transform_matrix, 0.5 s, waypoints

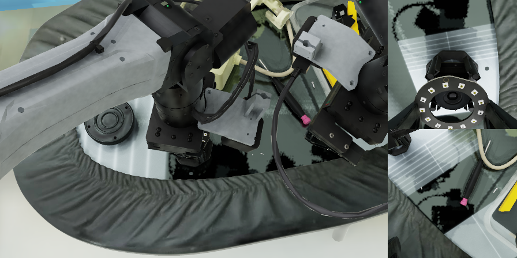R 245 -145 127, 24 33 -91, 81 -59 0, 98. L 254 37 55, 0 1 -100, -96 26 0, 54. Camera -2 0 700, 37 4 -93, -7 -100 -7
right matrix: 0.539 0.808 0.238 0.245 0.738 -0.589 0.328 -0.145 0.405 -0.001 -0.914 0.127; gripper: 0.098
left matrix: -0.263 -0.965 0.001 0.254 -0.965 0.263 0.012 0.037 -0.012 0.002 -1.000 0.055; gripper: 0.054

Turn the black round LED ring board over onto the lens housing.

left matrix: -0.267 -0.964 -0.001 0.253 -0.964 0.267 0.005 0.035 -0.005 0.002 -1.000 0.051; gripper: 0.050
